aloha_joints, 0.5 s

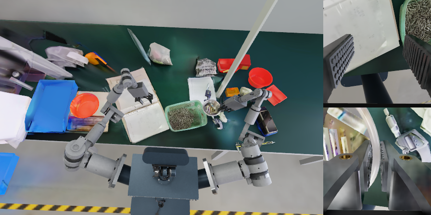R joints -68 77 132 -104 48 134 19, 460 -390 168, 10 36 -93, -23 -90 -37, 8. L joints 17 97 -79 -88 -55 128 -76, 443 133 264, 0 -28 -96, 6 -96 28, 53. Camera -131 14 1319, 45 1 -89, 5 -100 1
[0.291, 1.692, -1.373, -1.537, -0.958, 2.231, -1.318, 0.66, -1.186, 1.339, 2.298, -1.817, 0.831, 2.335, 0.335, 0.10]

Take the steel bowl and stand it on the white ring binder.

[0.153, 1.827, -1.250, -1.313, -0.925, 1.959, -1.404, 0.65, -1.000, 1.456, 2.049, -1.766, 0.781, 2.334, 0.325, 0.00]
